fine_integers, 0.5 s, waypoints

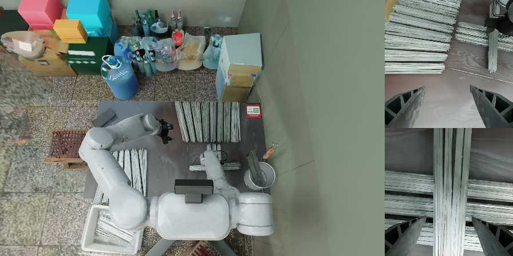R 292 -139 34, 1 -18 -98, -100 -8 0, 57. L 430 128 263, 11 -45 -89, -97 -24 0, 56. Camera -12 11 1540, 36 0 -93, 1 -100 1
29220,-13888,3372,22138,-20434,1965,5711,42956,12795,26299,22001,-17295,5396,5576

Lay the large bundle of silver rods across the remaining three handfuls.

29152,-14068,4734,22167,-20441,1864,5788,42936,12804,26279,22001,-17299,5386,5602
